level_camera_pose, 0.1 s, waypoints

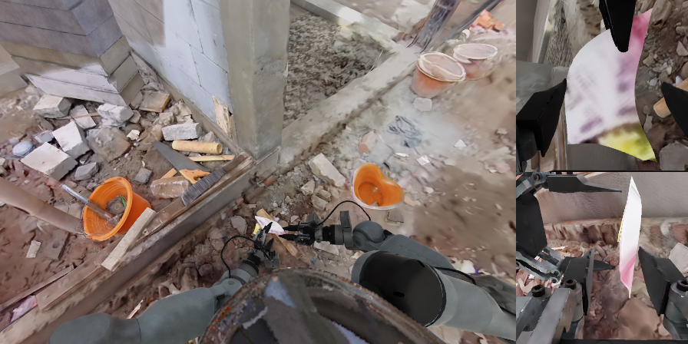R 92 899 295, -94 32 14, 28 43 86, 36. L 52 905 301, 44 39 81, 10 87 -47, 77. Camera 1235, 0 85 53, 100 0 0
R523725324406532514528543586036 L513726325544539581510587453077

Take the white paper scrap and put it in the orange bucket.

R522725324407533514528543586000 L513726325544539581510587453036
